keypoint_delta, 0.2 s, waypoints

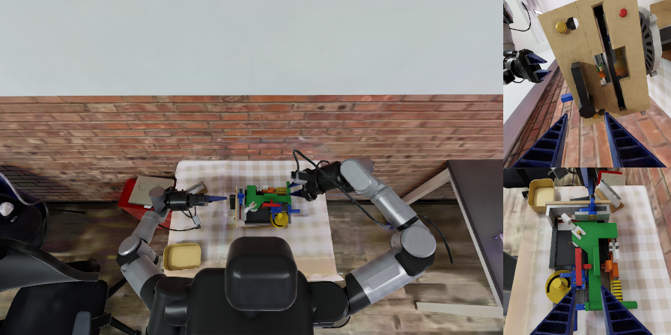R 152 942 369, -70 71 1, -1 -2 100, 29. L -117 1059 377, 100 2 1, -3 96 29, 42. Camera 1296, 0 89 45, 100 0 0

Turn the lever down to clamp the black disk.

R500500500500501495500500504 L502502502500501493498488510
